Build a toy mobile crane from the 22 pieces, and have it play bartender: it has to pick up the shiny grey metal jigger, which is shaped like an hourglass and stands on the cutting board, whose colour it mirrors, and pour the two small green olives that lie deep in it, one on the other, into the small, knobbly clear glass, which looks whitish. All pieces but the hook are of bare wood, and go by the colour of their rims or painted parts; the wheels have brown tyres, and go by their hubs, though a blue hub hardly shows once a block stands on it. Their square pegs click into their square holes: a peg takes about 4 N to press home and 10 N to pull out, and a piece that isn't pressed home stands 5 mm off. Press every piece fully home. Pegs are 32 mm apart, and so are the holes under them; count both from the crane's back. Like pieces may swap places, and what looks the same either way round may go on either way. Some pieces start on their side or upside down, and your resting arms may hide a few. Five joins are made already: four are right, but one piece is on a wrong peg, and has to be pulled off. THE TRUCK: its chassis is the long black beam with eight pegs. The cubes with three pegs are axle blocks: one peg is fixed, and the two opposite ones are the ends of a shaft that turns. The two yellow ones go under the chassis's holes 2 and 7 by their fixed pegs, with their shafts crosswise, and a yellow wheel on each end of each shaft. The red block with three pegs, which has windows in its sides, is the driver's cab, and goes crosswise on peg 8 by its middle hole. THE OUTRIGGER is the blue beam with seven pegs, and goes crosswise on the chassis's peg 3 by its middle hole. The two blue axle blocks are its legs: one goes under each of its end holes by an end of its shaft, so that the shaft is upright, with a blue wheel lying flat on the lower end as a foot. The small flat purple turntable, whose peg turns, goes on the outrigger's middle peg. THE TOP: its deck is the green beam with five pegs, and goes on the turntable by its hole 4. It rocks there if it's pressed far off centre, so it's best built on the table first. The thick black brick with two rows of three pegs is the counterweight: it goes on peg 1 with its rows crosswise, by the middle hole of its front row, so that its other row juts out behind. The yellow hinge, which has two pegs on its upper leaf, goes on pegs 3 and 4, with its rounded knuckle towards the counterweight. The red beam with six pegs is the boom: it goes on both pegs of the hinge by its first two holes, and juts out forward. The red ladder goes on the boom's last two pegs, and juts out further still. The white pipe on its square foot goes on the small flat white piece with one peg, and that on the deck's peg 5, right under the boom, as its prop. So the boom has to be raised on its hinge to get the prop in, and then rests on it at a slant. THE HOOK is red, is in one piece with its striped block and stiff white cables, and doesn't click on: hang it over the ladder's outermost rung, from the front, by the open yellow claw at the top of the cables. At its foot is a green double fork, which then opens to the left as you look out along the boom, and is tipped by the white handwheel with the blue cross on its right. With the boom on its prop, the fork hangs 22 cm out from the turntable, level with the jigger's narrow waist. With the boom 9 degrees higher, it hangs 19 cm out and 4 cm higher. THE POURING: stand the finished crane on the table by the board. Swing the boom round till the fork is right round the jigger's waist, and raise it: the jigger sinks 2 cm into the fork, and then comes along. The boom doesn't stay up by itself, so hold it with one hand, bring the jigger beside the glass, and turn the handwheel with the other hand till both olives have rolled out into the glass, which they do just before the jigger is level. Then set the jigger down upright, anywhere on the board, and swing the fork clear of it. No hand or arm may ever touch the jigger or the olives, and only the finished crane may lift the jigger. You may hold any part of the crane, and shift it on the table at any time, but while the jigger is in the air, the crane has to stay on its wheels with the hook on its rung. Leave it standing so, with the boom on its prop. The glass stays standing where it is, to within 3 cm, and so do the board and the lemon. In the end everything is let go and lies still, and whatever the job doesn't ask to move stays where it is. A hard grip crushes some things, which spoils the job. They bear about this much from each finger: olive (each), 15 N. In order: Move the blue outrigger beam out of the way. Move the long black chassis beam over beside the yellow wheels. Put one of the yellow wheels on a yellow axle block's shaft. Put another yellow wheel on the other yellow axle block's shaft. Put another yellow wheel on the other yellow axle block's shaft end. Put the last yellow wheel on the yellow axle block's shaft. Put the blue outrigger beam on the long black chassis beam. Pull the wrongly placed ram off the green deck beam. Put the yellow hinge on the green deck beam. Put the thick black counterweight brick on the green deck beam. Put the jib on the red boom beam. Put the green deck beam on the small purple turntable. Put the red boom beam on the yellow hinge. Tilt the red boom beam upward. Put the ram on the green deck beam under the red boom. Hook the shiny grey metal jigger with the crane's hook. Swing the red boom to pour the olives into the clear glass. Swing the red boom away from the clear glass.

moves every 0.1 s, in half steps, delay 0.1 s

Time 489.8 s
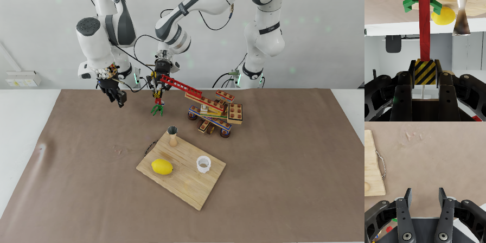C554 R435675398501600500420500559050e415586513 L476681414484527405599498483029e582596495

L516478498
L514480498
L510484500
L508492500
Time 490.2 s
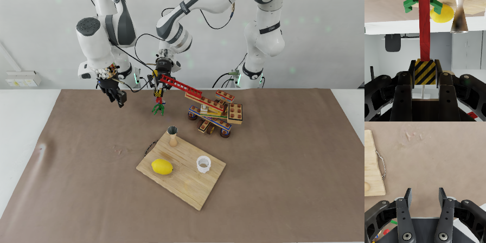C554 R435675398501600500420500559050e415586513 L478679413485526405599498484029e584595496

L504498500
hold
hold
hold
